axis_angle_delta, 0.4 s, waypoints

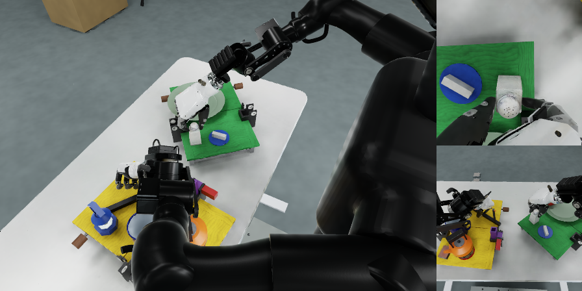R 479 -76 63, -7 8 -99, 74 67 0, 29, tips -16 118 199, -18 165 215, -29 117 165, -49 121 160, -70 124 156. L 492 164 19, 2 19 -98, 85 -51 -9, 14, tips 21 112 205, 22 158 209, 30 114 157, 51 119 153, 72 124 149. Camera 112 398 697, 33 -55 -77, -86 -51 0

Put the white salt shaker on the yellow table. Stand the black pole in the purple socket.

right position: -0.2 0.1 -0.2; rotation: 0.22 0.95 -0.23 0.5; gripper: 0.0; index: 0.0 0.0 0.0
left position: 0.0 0.0 0.0; rotation: -0.29 -0.88 -0.37 0.1; gripper: 0.0; thumb: 0.0 0.0 0.0; index: 0.0 0.0 0.0; ring: 0.0 0.0 0.0
